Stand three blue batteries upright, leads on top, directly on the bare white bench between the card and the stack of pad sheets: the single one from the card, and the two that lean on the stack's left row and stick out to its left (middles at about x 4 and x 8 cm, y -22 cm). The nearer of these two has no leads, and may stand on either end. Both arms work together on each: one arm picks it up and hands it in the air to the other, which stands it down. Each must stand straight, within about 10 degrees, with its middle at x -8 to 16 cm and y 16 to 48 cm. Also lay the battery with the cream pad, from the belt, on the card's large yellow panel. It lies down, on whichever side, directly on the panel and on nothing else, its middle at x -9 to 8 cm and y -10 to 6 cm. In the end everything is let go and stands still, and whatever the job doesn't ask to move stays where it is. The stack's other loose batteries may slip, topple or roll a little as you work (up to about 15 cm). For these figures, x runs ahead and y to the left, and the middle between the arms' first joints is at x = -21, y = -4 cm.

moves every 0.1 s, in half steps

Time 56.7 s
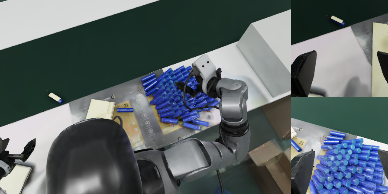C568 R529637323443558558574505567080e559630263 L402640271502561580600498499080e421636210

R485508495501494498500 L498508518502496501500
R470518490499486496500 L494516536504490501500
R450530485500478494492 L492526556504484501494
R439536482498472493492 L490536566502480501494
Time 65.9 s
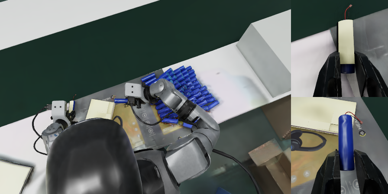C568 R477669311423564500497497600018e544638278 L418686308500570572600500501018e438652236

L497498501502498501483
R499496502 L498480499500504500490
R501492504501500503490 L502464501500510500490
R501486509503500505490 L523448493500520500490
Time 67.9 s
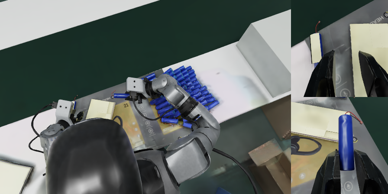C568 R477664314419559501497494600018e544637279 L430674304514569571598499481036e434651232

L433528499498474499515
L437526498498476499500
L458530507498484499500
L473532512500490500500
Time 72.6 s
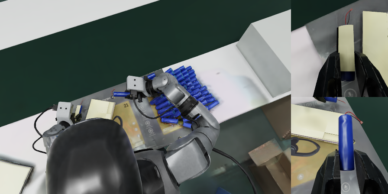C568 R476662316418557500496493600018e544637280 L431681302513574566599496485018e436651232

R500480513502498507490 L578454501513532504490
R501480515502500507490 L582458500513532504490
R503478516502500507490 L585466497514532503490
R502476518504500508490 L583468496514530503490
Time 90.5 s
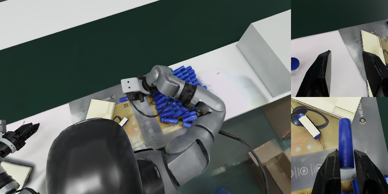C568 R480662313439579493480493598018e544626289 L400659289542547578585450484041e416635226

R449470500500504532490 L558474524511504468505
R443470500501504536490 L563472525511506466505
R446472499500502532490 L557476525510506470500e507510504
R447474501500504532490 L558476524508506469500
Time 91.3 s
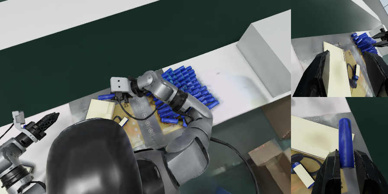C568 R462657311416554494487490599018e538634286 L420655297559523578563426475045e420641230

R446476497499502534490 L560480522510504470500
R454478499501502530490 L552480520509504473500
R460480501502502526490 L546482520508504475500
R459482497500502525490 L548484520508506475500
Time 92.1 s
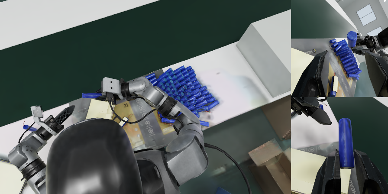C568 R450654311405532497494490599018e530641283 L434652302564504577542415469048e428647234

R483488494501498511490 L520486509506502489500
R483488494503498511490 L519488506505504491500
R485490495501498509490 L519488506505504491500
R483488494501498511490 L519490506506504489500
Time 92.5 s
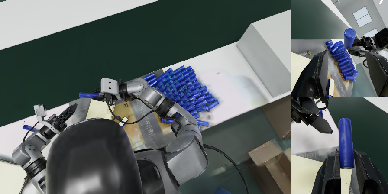C568 R448653311404527498495490599018e528642282 L437652303565501576539414468049e430648235

R485490493501498509490 L521490507506504489500
R487488494501498509490 L515492505504502493500
R494490494 L509492503504502495500
R496490494 L506492502
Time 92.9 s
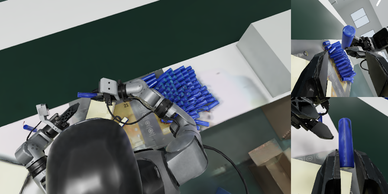C568 R446653311403525498495490599018e527642282 L438652304565499576536413467049e431649235

R496490494 L506490502
R496490494 L506490502
R496490494 L506492502
R496492494 L506494502
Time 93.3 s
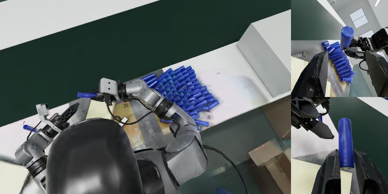C568 R446653311403524498495489599018e527642282 L439651304565497576536413466049e431649236

R496492494 L504496501
R497494497
R498496499
hold
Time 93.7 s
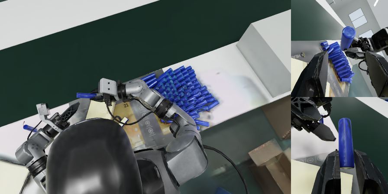C568 R446652310403523497494489599018e527642282 L439651304566497575535413466049e431649236

hold
L509498511500500500495
L516498520499498502495
L525498532499498504488
L528498535498498506490
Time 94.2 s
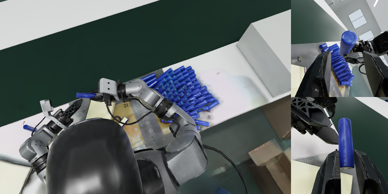C568 R446652310403523497494489599018e527642282 L442649308565496576535413465039e433649239

L525498532498498506490
L523504527498498506494
L512506515
L506504508
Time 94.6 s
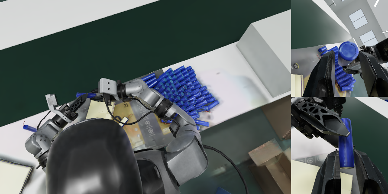C568 R446652310403523497494489599018e527642282 L446649312565496576536414465032e436650242

L501504503499500504468
L499504502497500503468
L502502501499500502483
L503502499499500502483
L503502499499500502483
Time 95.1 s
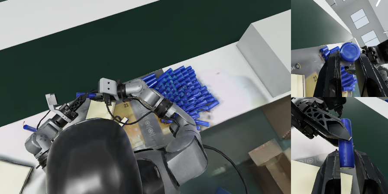C568 R446652310403523497494489599018e527642282 L445649312564498577538414466018e436649242

R500502500501500498519
R500502500501500498519
R500502500501500498515
hold
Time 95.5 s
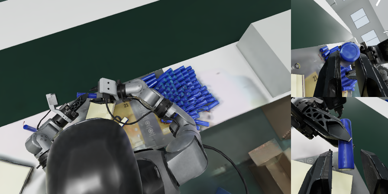C568 R446652310403524497494489599035e527642282 L446649312565498576538414466018e436649242

hold
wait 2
R520502503 L482496498498500506490
R541502503 L466490495496498511490
R564502509500500487500 L451490488494498519490
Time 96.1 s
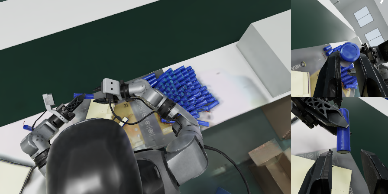C568 R452653311404527497493488599035e531641282 L441649311564504577544416468018e432648241

R575500515501500479500 L445492482494496523490
R567500514499500478500 L449492483496496524490
R563504513497500472500 L451500477497496528490
R566506518498500463500 L443508468492494535490
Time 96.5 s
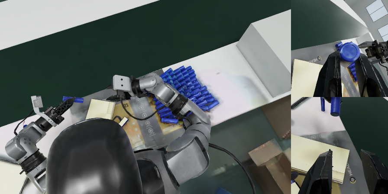C568 R462653313409542496491488599035e538637284 L433650307561517578557422472018e426645238

R574508525500500456500 L434518463492492542490e457474452
R572508524500500456500 L434520463492492542490e464474450
R570514524498500455500 L440522465495494540490
R572518524499502453500 L439522467495492540490
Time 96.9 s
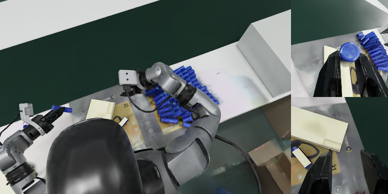C568 R474655317424564495486490598035e543628289 L422655300551536578575438479018e421641230

R574524525501502454505 L436530466494492544490
R576528525501502452505 L434532465494492544490
R575530527501502452500 L433534467495492547490
R575532529501504452500 L433538467493490546490
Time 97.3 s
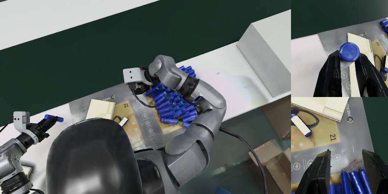C568 R485659320445583495481493598039e544621292 L413662293539551577589457484018e419639223

R577534528499504451500 L432538469492490548490
R573532529501504454500 L434536471493490546490
R556524523503504467500 L449522481497492533490
R548520520503504472500 L455518483499494529490
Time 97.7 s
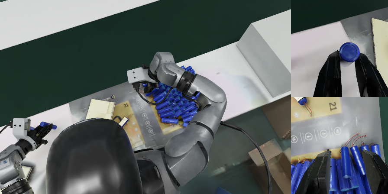C568 R495664323466594495479498598039e543617294 L406669289524561575596476489018e420639219

R545516522503504473500 L459516484497494527490
R543514523504504476500 L460520482496492526490
R540512520503506480500 L463516485497492522490
R528506516503504486500 L468510487499494516490
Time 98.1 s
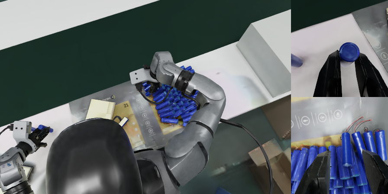C568 R501667324478597495478500598039e542616295 L402672287515565574599488491018e421639217

R524504516504504489500 L472506489499494515490
R522504516504504489500 L472506489498494512490
R522504516504504489500 L472508489498494512490
R520502515504504489500 L474508489498494512490
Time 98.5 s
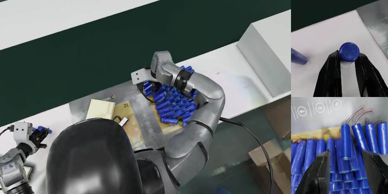C568 R503668325485599496478500597039e541615296 L400674286512566574599493491018e421639216

R521504513503504491500 L473508487498494512490
R519502513503504491500e498484506 L475508487498494512490
R515500513502504494500e498484506 L476504490499496508490
R511498510501506498500 L479500493498496506490
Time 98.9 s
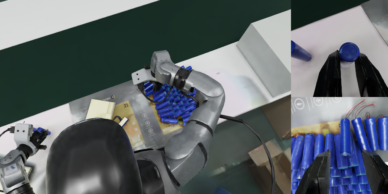C568 R505669326489599497477501597039e541613297 L399675285508567574600496492018e422639215

R510502508500506500500 L483498494499496504490
R508498509 L483496494499496504490
R509496510 L483494494501494504490
R509496510 L483494494501494504490
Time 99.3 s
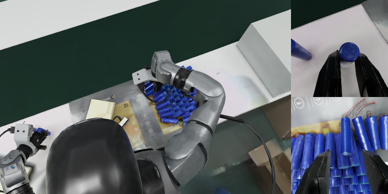C568 R506669326490599497478501598039e541613297 L398676285508567574600497492018e422639215

R506498508 L483494494501496504490
R503498505 L491496497
L494498498
hold
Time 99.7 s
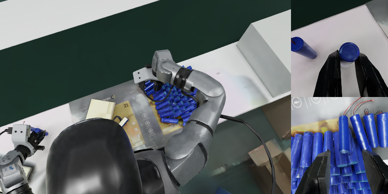C568 R506668327489599497479500598039e541613296 L397675284506567574600498494018e422639215

hold
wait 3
R498518499500500500495 L500510500
R498536499500502500495 L501520498
R496550499500502500492 L503528499
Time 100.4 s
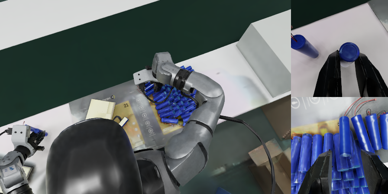C568 R506672327489599497481501598034e540615296 L396676284505567574600499494018e422640215

R496554501501500498494 L506532500
R499542502 L506528500
R501528503 L503520503
R502514501 L503510503
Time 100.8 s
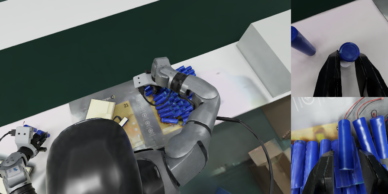C568 R505678327489599497481500598030e539618296 L396680284505567574600499493018e423641215

R500508500 L505508504
R499504497500498500470 L506506502499500497525
R499504497500498500470 L506508502499498497525
R499504497500498500482 L506506500499500497520
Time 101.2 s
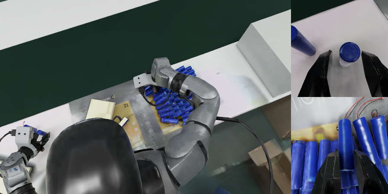C568 R505679327489599497481500598018e539619296 L396681284505567574600499494039e423641215

R498504499500498500482 L506504502
R499504497500498500482 L506502502
hold
R499504497
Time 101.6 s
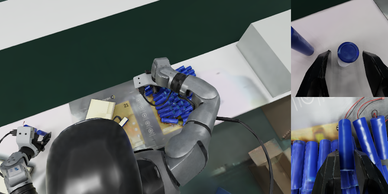C568 R505679327489599497481500598018e539618296 L396681284506567574600498494041e423641215

R491488497499500504490 L500484487
R482474496499500510490 L500470475501500496500
R461452489497500522490 L500436468506502483500
R446434490497502533490 L503410472510502470500
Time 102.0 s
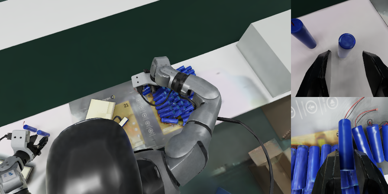C568 R501675326482598498480499598018e540618296 L396675279509567573600494493041e422638212

R429438485497502539490 L515412486511504461500
R424446483497502541490 L527424503512504458500
R441462487496502530490 L525452506509502467500
R437462485496500530490 L537460517510502465500
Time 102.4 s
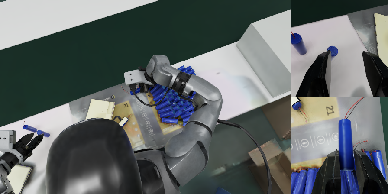C568 R490667323462592495481497598018e540618295 L400664279524560576596474491041e419635212

R431462485497500535490 L548462527511504461500
R446468486497500528490 L540468524508504469500
R443468487498502531490 L548476527507504466505
R436464485498502537490 L559476532509506461505
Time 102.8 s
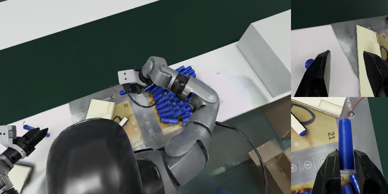C568 R480664320447584494483496598018e539621295 L407659284536550579589456487044e419636215

R450472485499500529490 L548480527508504471500
R449468489500502532490 L549482525506506468500
R439466486501502536490 L556480529508508463500
R425462477498502544490 L569478540511510453500
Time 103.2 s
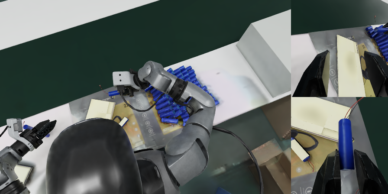C568 R470661317431572494486494599018e538626292 L416655290548537580578440481045e420639221

R425460479500502544490 L569482538510510453500
R423464478501502547490 L571484539510512453500
R429466480502500545490 L566486535509512454500
R451472488502500530490 L545490523506508468500
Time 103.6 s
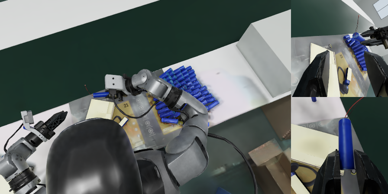C568 R458657313416553496490492599018e534634289 L427653297559518578559424473045e423644227

R461474491502500524490e480526485 L540492520505506472500
R463478490501500523490e480526485 L537490521506506475500
R465482490501502523490 L537490521506506475500
R472484495502502518490 L532490517505506479500
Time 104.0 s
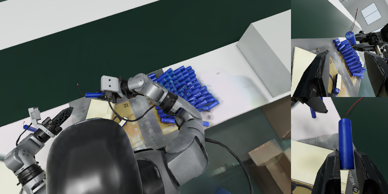C568 R452654312409542497493491599018e531638286 L433652300563508578548417470045e426646231

R477484492502498513490 L526492511503506484500
R482486492503498511490 L522492510504506487500
R484488492501498511490 L520494509504504489500
R482488490501498511490 L522492510504504487500
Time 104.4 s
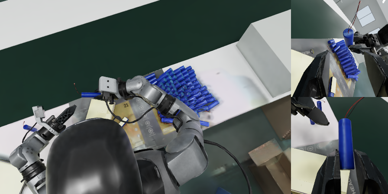C568 R449653312407537499494490599018e529639285 L436652302564503577542415469045e428647232

R482488490501498511490 L520490511506504489500
R482488490501496511490 L520490511504504489500
R483488488501496509490 L520490511504504489500
R489490490502496507490 L517490506505504491500
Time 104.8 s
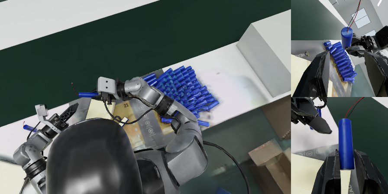C568 R447653311406533499496490599018e528640284 L438651303564499577537413468045e429648234

R491492490503496505490 L512492502504504495500
R493492489 L510492501503504497500
R495494490 L508492501503504497500
R495492490 L508492501503504497500
